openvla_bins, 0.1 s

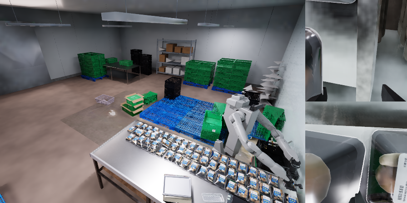R 1561 998 1629, 49 80 34, -45 57 -69, 0. L 1688 932 1774, -13 96 25, 52 -15 84, 53. Base. Camera 1727, 0 -89 -45

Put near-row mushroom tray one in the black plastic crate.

130 127 129 128 129 127 0 128 128 128 128 128 129 154 128 128 128
